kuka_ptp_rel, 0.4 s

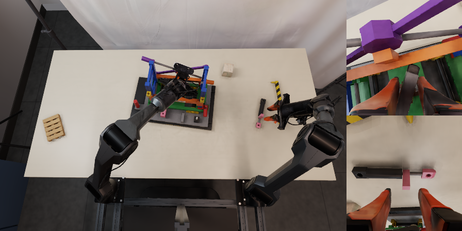R joints -35 118 -73 33 67 54, 331 -410 71, 14 48 -87, -96 29 0, 41. L joints -33 124 -102 20 49 -28, 436 -2 143, 51 -7 -86, -35 -93 -13, 23. Camera 2 -3 980, 33 3 -94, 2 -100 -3

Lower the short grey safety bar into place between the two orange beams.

R: GRIP(40.7)
L: PTP_REL {A1 -0.01, A2 -0.01, A3 0.14, A4 -0.23, A5 -0.15, A6 0.23}
L: GRIP(0.0)
